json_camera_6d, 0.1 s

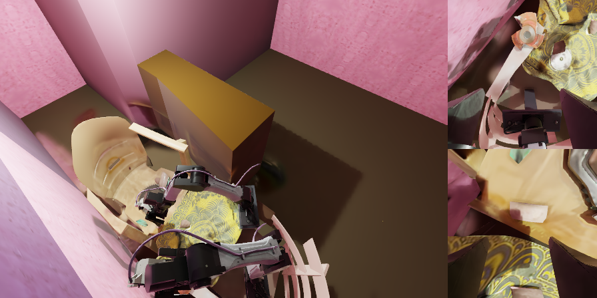R -358 393 1231, -50 64 58, 6 -65 76, 68. L -139 395 678, -49 51 71, -5 -83 56, 87. Camera 1327, 0 -58 -82
{"right": {"position": [-0.358, 0.393, 1.231], "rotation": [-0.862, -0.415, -0.291, 0.057, -0.650, 0.758], "gripper": 0.068}, "left": {"position": [-0.139, 0.395, 0.678], "rotation": [-0.870, -0.242, -0.428, -0.046, -0.826, 0.561], "gripper": 0.087}}

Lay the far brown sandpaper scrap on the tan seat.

{"right": {"position": [-0.335, 0.383, 1.222], "rotation": [-0.834, -0.362, -0.417, -0.088, -0.658, 0.748], "gripper": 0.068}, "left": {"position": [-0.139, 0.395, 0.678], "rotation": [-0.870, -0.243, -0.429, -0.046, -0.826, 0.561], "gripper": 0.087}}
